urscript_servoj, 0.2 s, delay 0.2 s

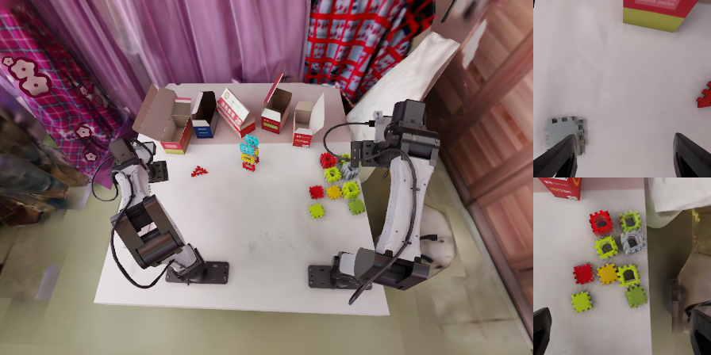R joints -12 78 98 -84 -5 -11, 278 -272 294, 44 1 -90, 2 -100 0, 98. L joints 35 85 57 -35 12 22, 309 403 104, 49 9 -87, 18 -98 0, 69. Camera -140 3 944, 47 1 -88, 4 -100 0
servoj([-0.2064, 1.3619, 1.7030, -1.4622, -0.0928, -0.1996]) # right
rq_move(0) # right
servoj([0.6050, 1.4873, 1.0016, -0.6052, 0.2060, 0.3756]) # left
rq_move(75) # left

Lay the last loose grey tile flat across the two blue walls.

servoj([0.7231, 1.6872, 1.1829, -0.7773, 0.1457, 0.4435]) # left
rq_move(74) # left
